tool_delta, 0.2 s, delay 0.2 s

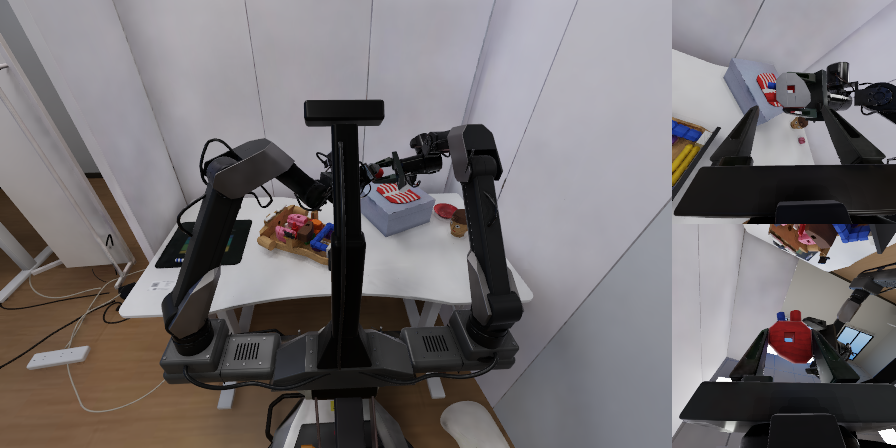R 123 409 796, -98 21 -4, 11 33 -94, 54. L 87 389 743, 44 23 87, 69 -70 -17, 81. Camera 673, 0 61 80, 100 0 0

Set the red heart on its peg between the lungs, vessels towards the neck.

R497492516497506481487 L525508491504497503501
